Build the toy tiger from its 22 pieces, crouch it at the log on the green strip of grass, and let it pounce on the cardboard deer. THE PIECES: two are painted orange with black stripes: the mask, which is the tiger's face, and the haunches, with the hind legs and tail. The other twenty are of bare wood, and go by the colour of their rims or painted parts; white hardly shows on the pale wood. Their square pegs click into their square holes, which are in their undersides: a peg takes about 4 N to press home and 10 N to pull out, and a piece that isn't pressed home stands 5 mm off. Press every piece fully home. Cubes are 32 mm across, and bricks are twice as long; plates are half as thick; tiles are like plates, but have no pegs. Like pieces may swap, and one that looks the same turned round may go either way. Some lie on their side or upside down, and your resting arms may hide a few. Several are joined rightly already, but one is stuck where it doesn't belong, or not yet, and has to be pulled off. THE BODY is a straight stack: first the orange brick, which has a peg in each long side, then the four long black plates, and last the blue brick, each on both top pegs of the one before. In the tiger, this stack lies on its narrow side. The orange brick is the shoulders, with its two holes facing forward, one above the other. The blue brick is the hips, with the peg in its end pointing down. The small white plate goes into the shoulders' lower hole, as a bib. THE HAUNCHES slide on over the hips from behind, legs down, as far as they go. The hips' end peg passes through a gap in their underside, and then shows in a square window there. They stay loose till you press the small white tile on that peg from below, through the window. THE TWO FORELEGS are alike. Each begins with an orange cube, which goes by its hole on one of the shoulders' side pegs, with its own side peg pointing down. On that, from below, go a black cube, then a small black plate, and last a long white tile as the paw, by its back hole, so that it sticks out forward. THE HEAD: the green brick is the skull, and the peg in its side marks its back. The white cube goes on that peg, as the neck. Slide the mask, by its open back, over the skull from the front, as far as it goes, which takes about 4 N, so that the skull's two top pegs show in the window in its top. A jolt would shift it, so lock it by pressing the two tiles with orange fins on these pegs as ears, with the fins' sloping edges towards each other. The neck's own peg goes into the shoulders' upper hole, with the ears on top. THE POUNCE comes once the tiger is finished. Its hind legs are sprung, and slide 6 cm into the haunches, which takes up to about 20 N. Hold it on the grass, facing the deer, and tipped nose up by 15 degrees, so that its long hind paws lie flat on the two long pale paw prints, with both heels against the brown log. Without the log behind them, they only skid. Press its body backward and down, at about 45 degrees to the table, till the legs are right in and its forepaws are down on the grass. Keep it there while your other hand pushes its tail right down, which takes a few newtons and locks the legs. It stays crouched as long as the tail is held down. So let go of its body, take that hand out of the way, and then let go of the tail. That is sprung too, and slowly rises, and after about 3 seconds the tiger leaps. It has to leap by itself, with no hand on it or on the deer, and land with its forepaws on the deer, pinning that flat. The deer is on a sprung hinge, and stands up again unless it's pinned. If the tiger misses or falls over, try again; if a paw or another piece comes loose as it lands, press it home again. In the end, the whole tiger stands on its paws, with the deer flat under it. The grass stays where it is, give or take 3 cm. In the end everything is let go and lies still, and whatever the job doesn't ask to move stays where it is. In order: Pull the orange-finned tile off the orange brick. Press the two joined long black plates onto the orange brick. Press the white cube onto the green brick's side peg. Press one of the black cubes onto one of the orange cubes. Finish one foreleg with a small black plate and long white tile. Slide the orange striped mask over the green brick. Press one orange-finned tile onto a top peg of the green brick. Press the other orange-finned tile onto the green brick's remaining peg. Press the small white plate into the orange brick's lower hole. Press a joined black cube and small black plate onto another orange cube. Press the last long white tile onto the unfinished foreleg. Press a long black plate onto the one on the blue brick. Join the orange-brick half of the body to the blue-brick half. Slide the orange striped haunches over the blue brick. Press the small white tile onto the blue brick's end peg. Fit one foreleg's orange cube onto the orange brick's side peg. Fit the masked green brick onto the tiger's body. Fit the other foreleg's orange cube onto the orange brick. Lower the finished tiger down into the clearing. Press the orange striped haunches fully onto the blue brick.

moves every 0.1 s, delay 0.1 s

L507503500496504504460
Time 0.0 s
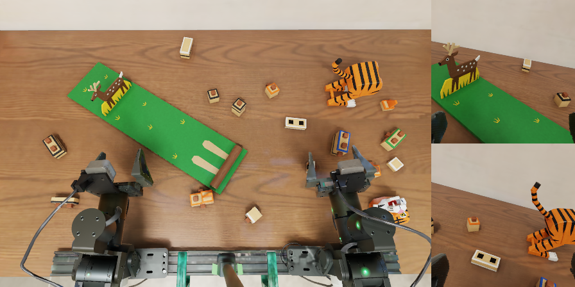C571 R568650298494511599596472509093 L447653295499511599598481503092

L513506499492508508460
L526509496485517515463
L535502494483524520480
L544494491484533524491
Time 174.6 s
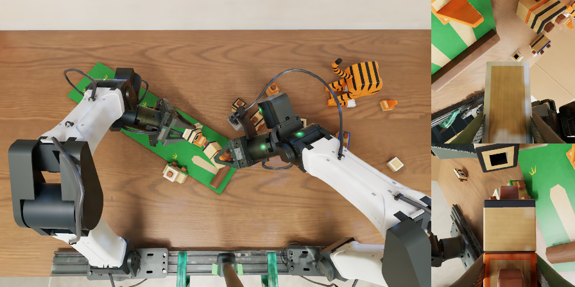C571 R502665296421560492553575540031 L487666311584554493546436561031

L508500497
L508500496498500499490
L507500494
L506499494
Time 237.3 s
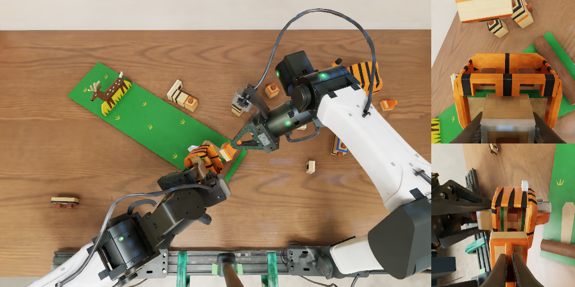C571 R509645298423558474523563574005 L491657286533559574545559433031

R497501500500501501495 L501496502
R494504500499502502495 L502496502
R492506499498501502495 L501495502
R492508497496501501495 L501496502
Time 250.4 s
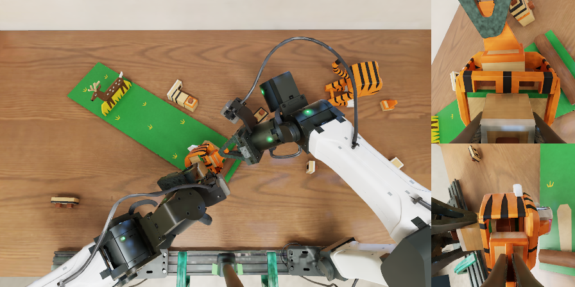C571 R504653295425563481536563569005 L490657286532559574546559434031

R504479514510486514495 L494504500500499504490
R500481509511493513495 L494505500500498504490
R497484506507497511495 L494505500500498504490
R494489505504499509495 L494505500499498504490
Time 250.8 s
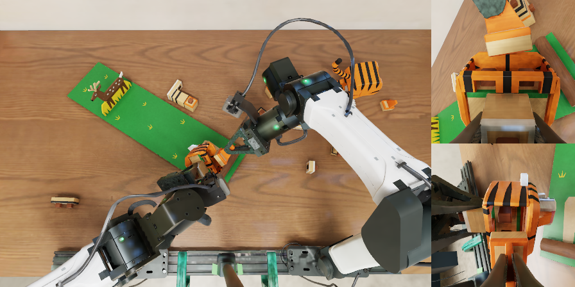C571 R506651297426560471523564573005 L491657286532558575547559434031

R492492504502500508495 L494505500499498504490
R492493501501500506495 L494505500500498504490
R493495499498500505495 L495505501500499504490
R494496497497500505495 L494505500499498504490
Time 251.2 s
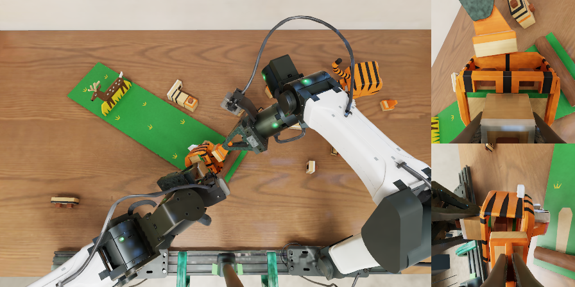C571 R504650299424560474522561576005 L491657286532558575547559434031

R496496497498500505495 L494505500499498504490
R497496497497500505495 L494505501500498504490
R498496497497500505495 L495505501500498504490
R498496497497500505495 L495505500500499504490
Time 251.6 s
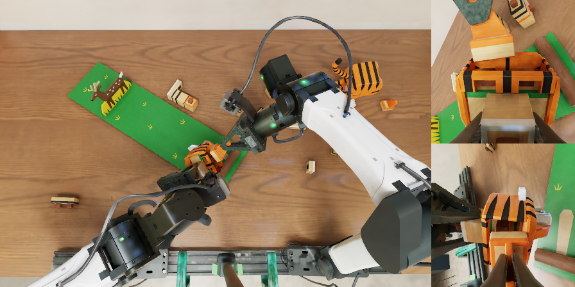C571 R503650299424560474521561577005 L490657286532558575547559434031

R498496497497500505495 L494505500499498504490
R498496497497500505495 L494505500499498504490
R498496497497500505495 L495505501500499504490
R498497497497500504495 L495505501500499504490
R499498498498500503495 L495505500499499504490
L495505500499499504490
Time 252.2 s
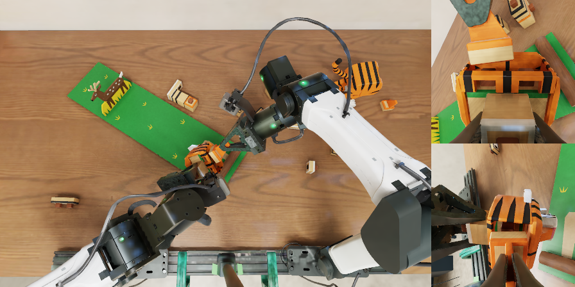C571 R503649298422557472519563575005 L491657286532558575547559434031

L495505500499499504490
L495505500500499504490
L495505500500499504490
L495505500499499504490
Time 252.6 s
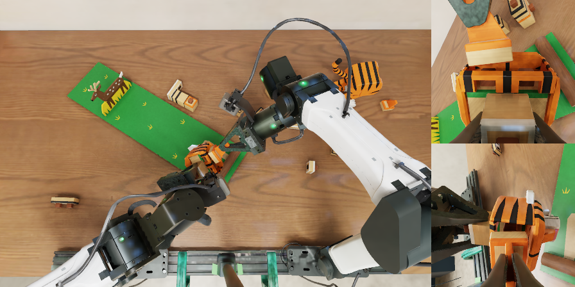C571 R503649298422556472518564575005 L491657286532558575547559434031

L495505500499498504490
L495505500499499504490
L495505501500498504490
L495505500500499504490
L495505500499499504490
L494505500499498504490
L495505500500498504490
L495505501500499504490
L494505501500498504490
L494505500499498504490
L495505500499498504490
L495505501500499504490
L495505501500498504490
L495505500499498504490
L494505500499498504490
L495505501500498504490
L495505501500499504490
L494505500500498504490
L494505500499498504490
L494505501499498504490
L495505501500499504490
L495505500500499504490
L495505500499499504490
L495505500499498504490
L495505500499498504490
L495505501500498504490
L495505501500499504490
L494505500499498504490
L494505500499498504490
L495505501500498504490
L495505501500498504490
L494505500499498504490
L494505500499498504490
L495505501500498504490
L495505501500499504490
L494505500499498504490
L494505500499498504490
L495505501500498504490
L495505501500499504490
L494505500499499504490
L494505500499498504490
L495505500499499504490
L495505500500499504490
L495505500500499504490
R501500500500502498495 L495505500499498504490
R501501499500503497495 L494505500499498504490
R502500499500503497495 L495505501500498504490
R502498499500502497495 L495505501500499504490
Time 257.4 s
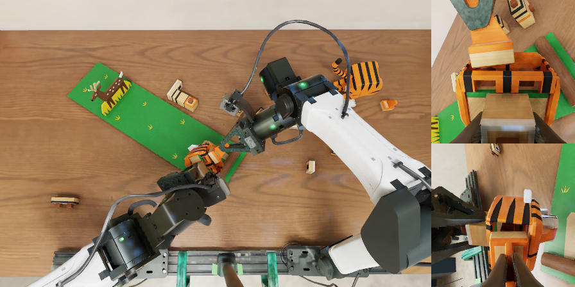C571 R503651298422556472520565574005 L491657286532558575547559434031

R501495500 L494505500499498504490
R501494500 L494505500499498504490
R501494500 L495505500500498504490
R501494500 L495505501500499504490
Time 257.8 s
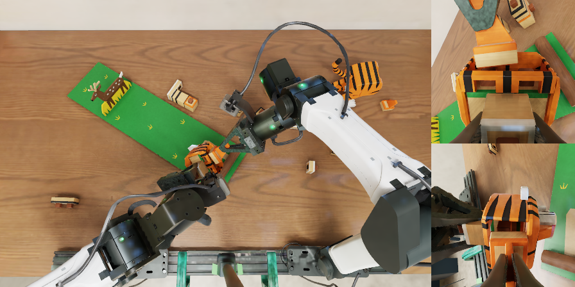C571 R503651298422557472522565572005 L491657286532558575547559434031

R501494500 L494505501500498504490
R501494500 L494505500499498504490
R501494500 L494505500499498504490
R501494500 L495505501500498504490
R500494500 L495505501500499504490
R499495500 L494505501500498504490
R499496501 L494505500499498504490
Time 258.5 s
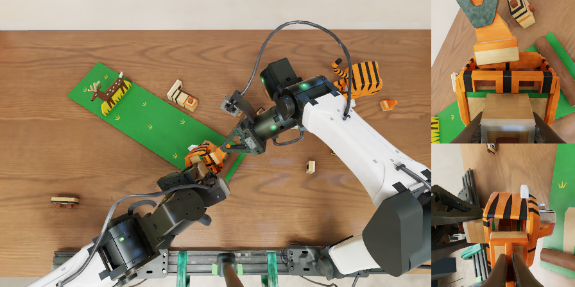C571 R503651298423558473523564573005 L491657286532558575547559434031

R499497501 L495505500499498504490
R499497500 L495505501500498504490
R498497501 L495505501500498504490
R498497501 L494505500499498504490
R498497501 L494505500499498504490
R498497501 L495505501500498504490
R498497501 L495505501500498504490
R498497501 L494505500500498504490
R499497501 L494505501499498504490
R499497501 L494505501500498504490
R499498501 L495505500500499504490
R499498501 L495505500499499504490
R499498501 L494505501499498504490
R499498501 L495505500500498504490
R499497500501499502495 L495505500500499504490
R498496500 L494505501500498504490
R498497499 L494505500499498504490
R498497499 L494505500499498504490
R498497499 L495505501500498504490
R499497499 L495505501500498504490
R499497499 L494505500500498504490
R499497499 L494505500500498504490
R499497499 L494505501499498504490
R499497499 L494505501500498504490
R499497499 L495505500500499504490
R499497499 L495505500500499504490
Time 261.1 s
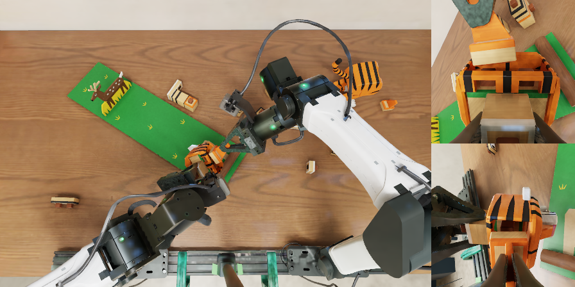C571 R503650298423558474523564574005 L491657286532558575547559434031

R499498500 L494505501499498504490
L494505500499498504490
L495505500500498504490
L495505500500499504490
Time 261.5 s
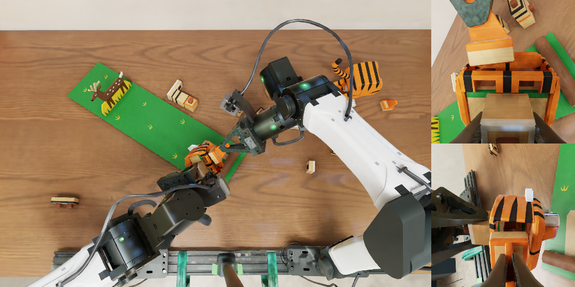C571 R503649298422557473522564574005 L491657286532558575547559434031

L494505501500498504490
L494505500499498504490
L494505500499498504490
L495505501500498504490
L495505501500499504490
L494505500499498504490
L494505500499498504490
L495505501500498504490
L495505501500499504490
L494505500499499504490
L495505500499498504490
L495505500500499504490
L495505500500499504490
R497505499499500500495 L494505501500498504490
R493508499 L494505500499498504490
R493509498 L494505500499498504490
R496510496495501499495 L495505501500498504490
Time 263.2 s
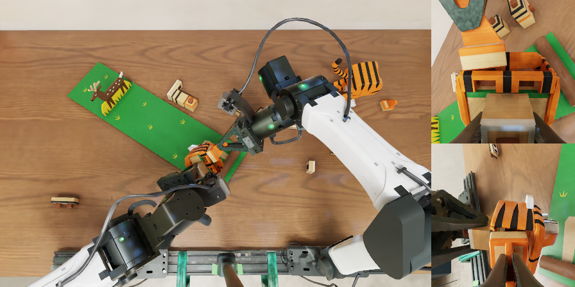C571 R501649299422557475519561577005 L490657286532558575547559434031

R498511495494501498495 L496504501500499503490
R497512495495501498495 L496505500499499503490
R496513494495501498495 L498503500
R496515493494500498495 L500502499499501502490
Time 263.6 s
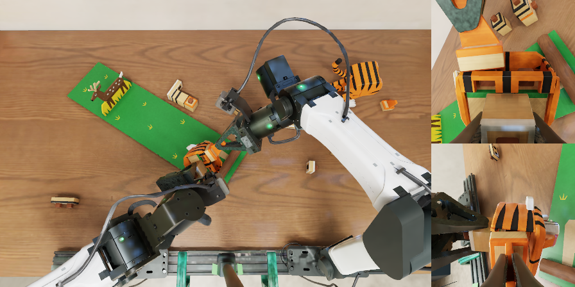C571 R500649299421556475520561577005 L490657287530558576547560435031

R497516492494500497495 L503501498499502501490
R497517492494500497495 L504499498499503500490
R497517492494500497495 L504500498
R498517491494500497495 L505500498499503500490
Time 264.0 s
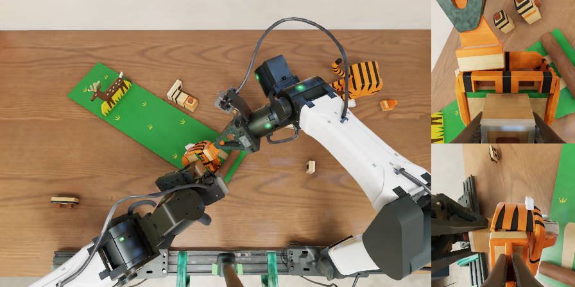C571 R500648299421556476520561577005 L489657287529558576548560436031

R499517491493500497495 L505500497499503500490
R499517491493500497495 L505500497499503500490
R499517491494500497495 L505500497499503500490
R499517491494500497495 L505500497499503500490
R499517491494500497495 L505500497499503500490
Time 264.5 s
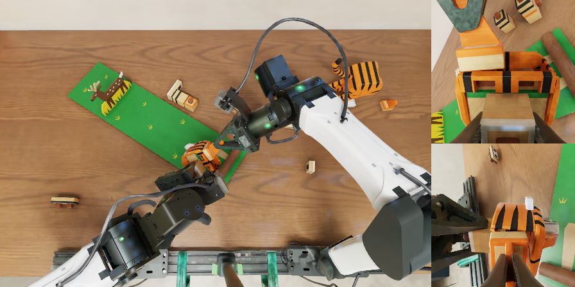C571 R499649299421556476519561577005 L489657287529558576548560436031

R499517491494500496495 L506499497499503500490
R499516491494500496495 L505499497499503500490
R500517492492498494495 L503498499500502499490
R500517493489497492495 L502497501500500499490
R499515498492497494495 L502499499500501500490
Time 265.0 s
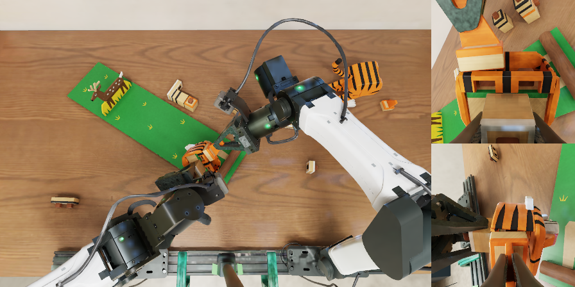C571 R500649299422557474521562575005 L489657287530558575547560435031

R497515502497498497495 L502501498499501500490
R498514503499499498495 L503504497498502500490
R499513505500499498495 L505506495498503501490
R499512508501500499495 L506508493497504501490
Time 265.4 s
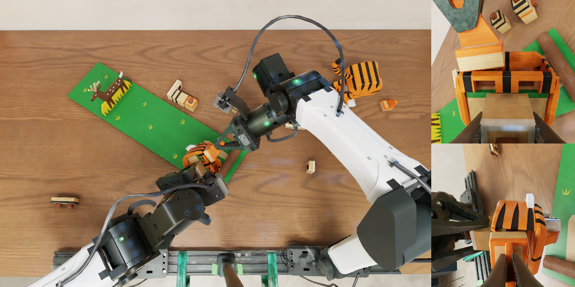C571 R500649299423558472521564574005 L489657286530559575547559435031

R498511511 L506510491496505501490
R499511509502503498495 L506509491496505501490
R499511508504506498495 L506509491496506501490
R501513503503509497495 L506509492497505501490
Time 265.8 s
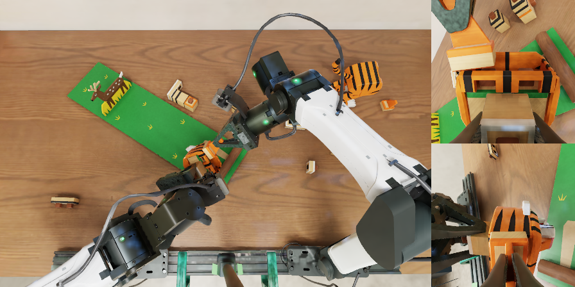C571 R498649302422557476520559578005 L490658285532560573546558433031

R504514495500512496495 L502507495498503502490
R503516492499512495495 L501505497499502501490
R503518489497512494495 L501503499499501501490
R499525479491507494495 L499495504502499500490
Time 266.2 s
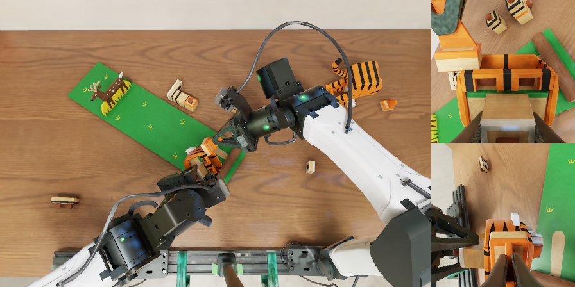C571 R499649302419557487525555580005 L490658285531560574546558433031

R494531469486502494495 L497486510505496498490
R493532466484499494495 L499481511506496497490
R492533463483496495495 L502475512507496495490
R492533468485496494495 L512472507507501492490
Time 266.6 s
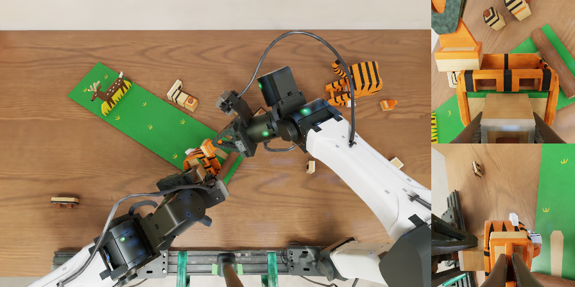C571 R499650301419558492531554578005 L489659285530561573545558432031

R490533473488496494495 L521469503506506489490
R489535470487495494495 L526461502507508486490
R488539467486494493495 L532453501508510484490
R489539466486493493495 L532453500508511484490
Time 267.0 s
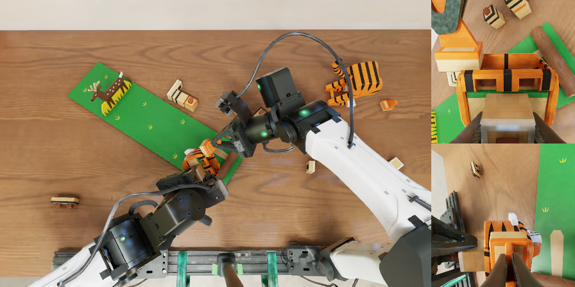C571 R498650301419558492532554578005 L489659285530562573546558432031

R489538467486493493495 L531454500508511484490
R492533472487495494495 L520467503507506490490
R494528476489496495495 L509479506506502495490
R496525480490497496495 L499488507505498499490
R498521484491498496495 L489498508504494503490
R499519485491499497495 L487500509504493504490
R500518486492499497495 L486502508504493504490
R500518485492499497495 L486501508504493504490
R500518485492499497495 L487501508504493504490
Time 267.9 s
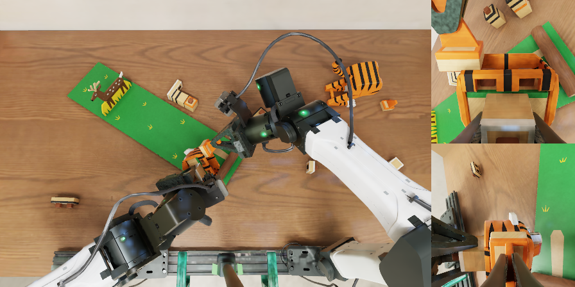C571 R498650301419558492532554578005 L489659285529562573546558433031

R500518486492499497495 L488501507503494504490
R501518486492499497495 L488501507503494504490
R501518486492499497495 L488501507503494504490
R501518486492499497495 L489501507503494504490
R501518486492499497495 L489501506503494504490
R501518486492499497495 L489501507503494504490
R500516488493499497495 L488500507503494503490
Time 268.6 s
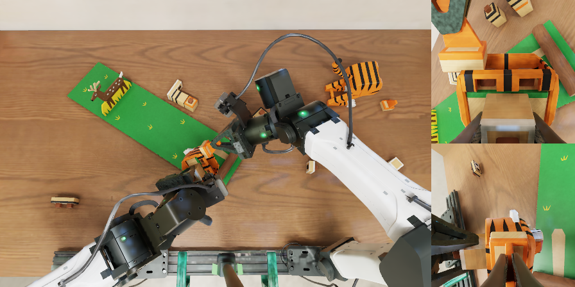C571 R498651301419558492532555577005 L489660285528562573546558433031

R500515488493499497495 L488500507503494503490
R500515488493499497495 L489500507503494503490
R496509497497500499495 L489500507503494503490
R491503505500500500495 L489500507503494503490
R493503505 L489500507503494503490
R496503504 L490501506503495503490
R498503503 L492501505502496502490
